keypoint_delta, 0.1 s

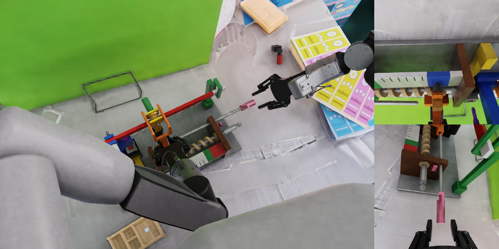R 198 839 372, -76 64 -14, -43 -33 84, 31. L -55 804 240, -34 68 65, -89 0 -46, 16. Camera 928, 0 94 34, 100 0 0

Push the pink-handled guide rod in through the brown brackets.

R490509498498499502502502495 L500500500514500507486500493
